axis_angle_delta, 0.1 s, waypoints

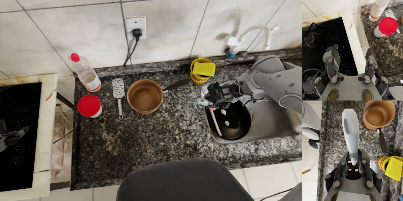R 417 -242 206, -8 65 -75, 100 9 -3, 24. L 409 524 211, 74 -19 -65, -25 -97 0, 78. Camera 185 21 908, 36 -4 -93, -12 -99 0

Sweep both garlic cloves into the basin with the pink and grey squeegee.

right position: -0.3 1.3 2.6; rotation: 0.19 0.00 -0.98 6.6; gripper: 0.0
left position: 0.1 0.0 0.0; rotation: -0.17 0.86 -0.49 0.6; gripper: 7.9
